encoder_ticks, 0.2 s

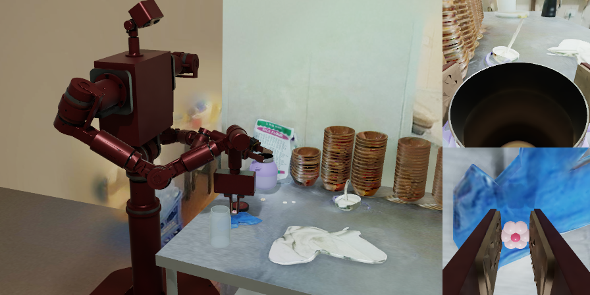R joints 150 -99 -118 -58 22 114 -67, 434 -117 49, 1 1 -100, 99 15 1, 15. L joints 89 98 -46 -96 60 40 -55, 466 157 157, 97 -19 -18, -19 -98 1, 67. Camera 955 -1677 881, -32 88 -34, 94 34 0
3753,923,709,1385,2295,3351,1284,15,3056,3161,1523,950,2735,2498,1420,67

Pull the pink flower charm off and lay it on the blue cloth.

3755,917,706,1417,2294,3329,1278,0,3056,3149,1525,971,2758,2488,1379,26
